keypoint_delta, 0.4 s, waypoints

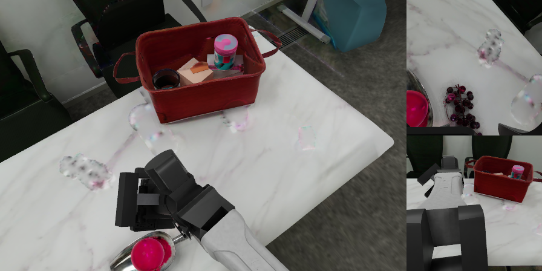R -106 624 166, -65 72 22, 3 -27 96, 71. Camera 771, 0 88 47, 100 0 0

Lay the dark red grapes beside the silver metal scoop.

R500501501500502495501500504
